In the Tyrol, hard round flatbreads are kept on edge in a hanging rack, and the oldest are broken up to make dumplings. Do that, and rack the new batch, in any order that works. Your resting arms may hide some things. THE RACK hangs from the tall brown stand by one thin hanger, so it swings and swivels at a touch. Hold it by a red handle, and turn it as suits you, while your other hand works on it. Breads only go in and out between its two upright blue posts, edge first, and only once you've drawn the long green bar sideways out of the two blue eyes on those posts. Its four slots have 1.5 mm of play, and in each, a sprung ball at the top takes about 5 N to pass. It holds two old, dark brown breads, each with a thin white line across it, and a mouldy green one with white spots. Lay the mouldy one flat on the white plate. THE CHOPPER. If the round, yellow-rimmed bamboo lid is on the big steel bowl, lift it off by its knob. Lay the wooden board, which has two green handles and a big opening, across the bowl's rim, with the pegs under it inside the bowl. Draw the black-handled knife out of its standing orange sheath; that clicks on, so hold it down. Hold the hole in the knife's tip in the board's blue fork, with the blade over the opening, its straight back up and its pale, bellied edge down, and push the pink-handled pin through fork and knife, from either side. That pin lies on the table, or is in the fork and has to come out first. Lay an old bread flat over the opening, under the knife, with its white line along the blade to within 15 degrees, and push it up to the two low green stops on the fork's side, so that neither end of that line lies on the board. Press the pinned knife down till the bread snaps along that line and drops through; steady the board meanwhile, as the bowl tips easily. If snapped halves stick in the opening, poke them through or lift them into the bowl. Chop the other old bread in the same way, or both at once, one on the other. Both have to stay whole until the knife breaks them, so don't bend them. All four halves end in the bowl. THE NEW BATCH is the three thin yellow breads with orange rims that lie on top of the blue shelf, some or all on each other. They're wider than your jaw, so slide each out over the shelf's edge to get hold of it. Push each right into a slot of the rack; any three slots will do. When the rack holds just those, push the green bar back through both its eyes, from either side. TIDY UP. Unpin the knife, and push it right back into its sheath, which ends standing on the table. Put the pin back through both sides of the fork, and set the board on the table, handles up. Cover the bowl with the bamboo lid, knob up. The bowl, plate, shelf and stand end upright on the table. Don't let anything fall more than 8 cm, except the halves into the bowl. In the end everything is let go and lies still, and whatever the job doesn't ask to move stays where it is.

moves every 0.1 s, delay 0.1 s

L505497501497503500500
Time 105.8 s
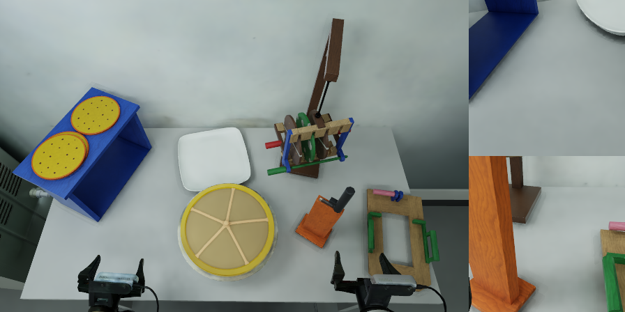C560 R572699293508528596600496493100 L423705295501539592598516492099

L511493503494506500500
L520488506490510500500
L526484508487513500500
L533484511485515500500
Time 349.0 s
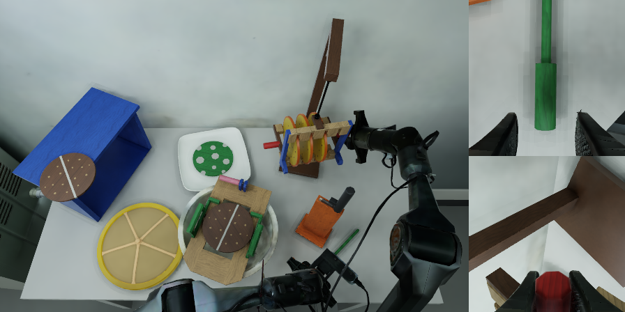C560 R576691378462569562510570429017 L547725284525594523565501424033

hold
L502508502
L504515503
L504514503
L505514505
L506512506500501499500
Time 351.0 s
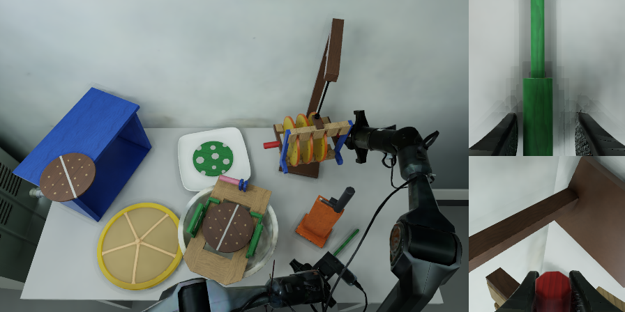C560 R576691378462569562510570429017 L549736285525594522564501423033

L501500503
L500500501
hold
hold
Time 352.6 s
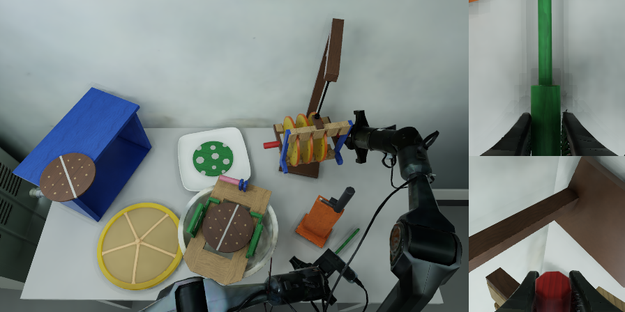C560 R576691378462569562510570429017 L548728286526594523562502421016

L464442508511516499490
L458448511513519499490
L458451513515520498490
L457454513516520498490
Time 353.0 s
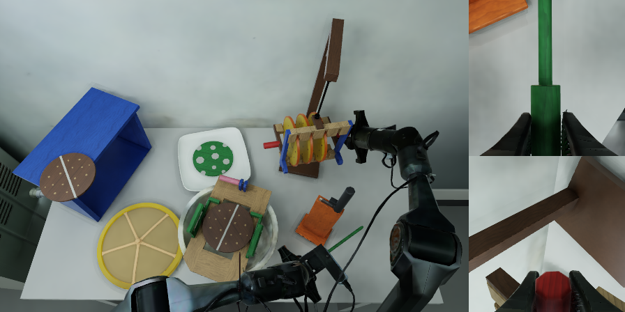C560 R576691378462569562510570429017 L535712289531591527546511412016

L457457514516520498490
L459463515515518498490
L461469515515516499490
L465474514513513499490
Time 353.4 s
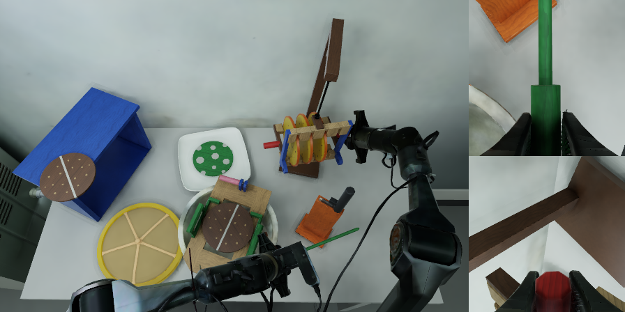C560 R576691378462569562510570429017 L521701294539586533527524407016

L466479516513511500490
L464482519513510501490
L463484520513509501490
L474488515510506500490
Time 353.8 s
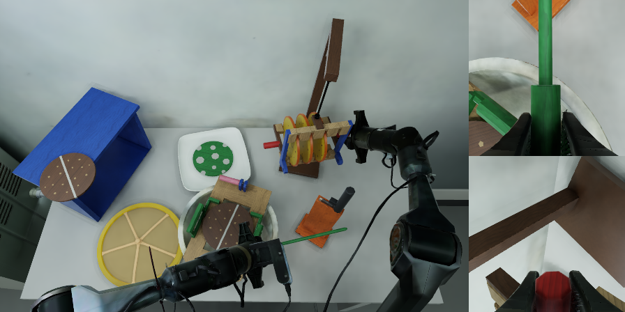C560 R576691378462569562510570429017 L509696300542582539516536408016

L475490517509504501490
L472492521510503502490
L466493525511503503490
L475493518509503501490
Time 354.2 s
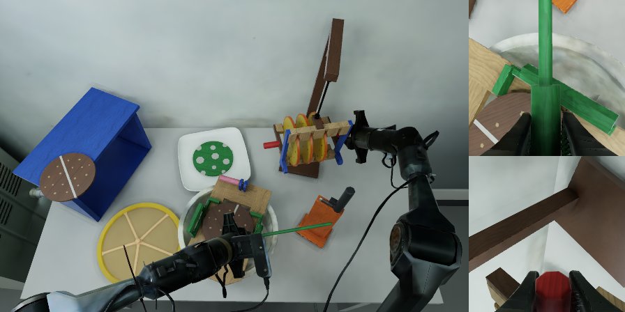C560 R576691378462569562510570429017 L500695307542579545512544411016

L477494520509502502490
L475495524509501502490
L470496529511500503490
L477496522508500502490
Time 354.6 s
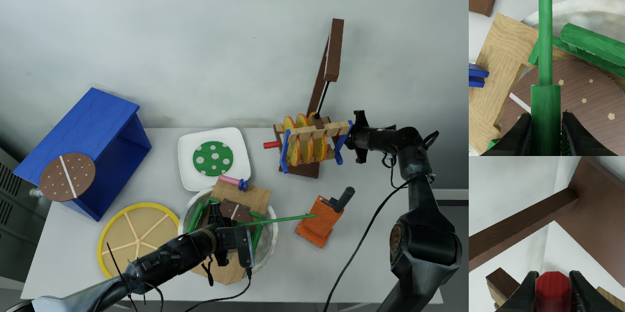C560 R576691378462569562510570429017 L492695315540576551510552415016

L479496523508500503490
L477496527509499503490
L472497532510498504490
L480498523507499503490
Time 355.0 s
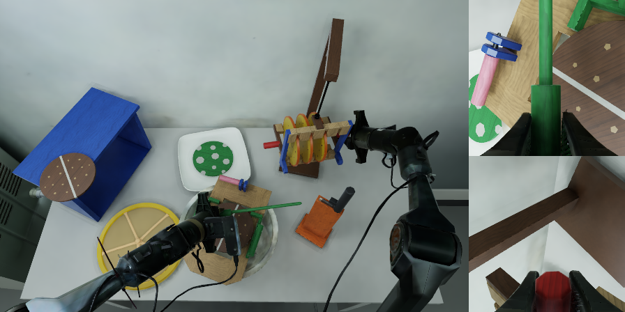C560 R576691378462569562510570429017 L484695324536573558510559420016

L481499524507499504490
L481501528506498504490
L480503531506497505490
L483503526506498504490
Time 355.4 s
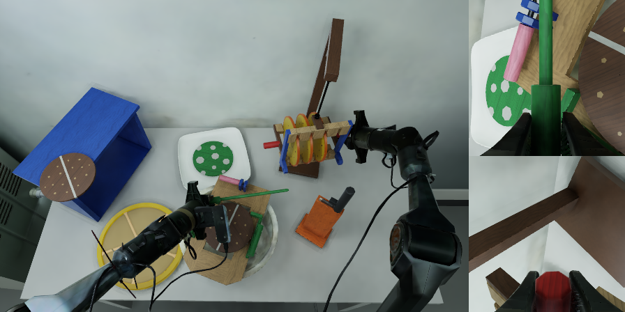C560 R576691378462569562510570429017 L477695332531571564509564424016

L490500524505499503490
L495498522505499502490
L497498520504499502490
L498497517503499501490
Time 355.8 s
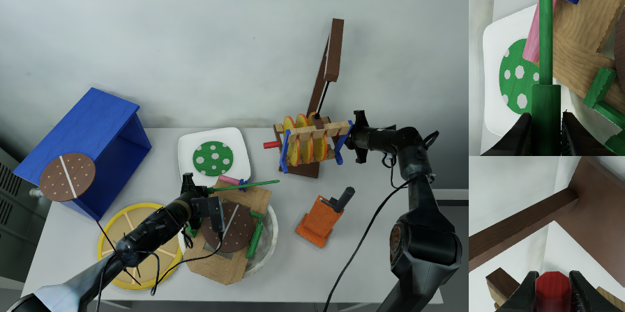C560 R576691378462569562510570429017 L474697339528569567507568427016

L499497514503499500490
L500497512
L500497512502499500490
L500497512
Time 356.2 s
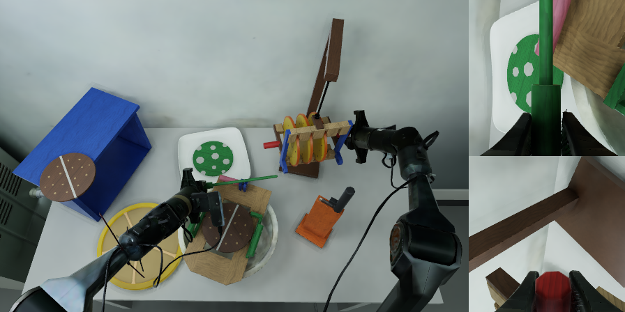C560 R576691378462569562510570429017 L474697343526568568508569428016

L499497512503499500490
L499497508
L500497505
L501497503
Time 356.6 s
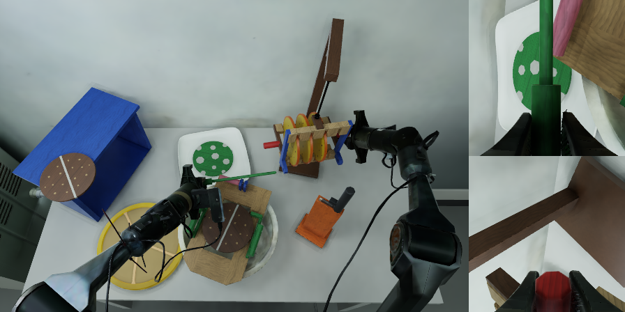C560 R576691378462569562510570429017 L473697345526567570507571430016

L501497503
L501498502
L501498502
L501498502
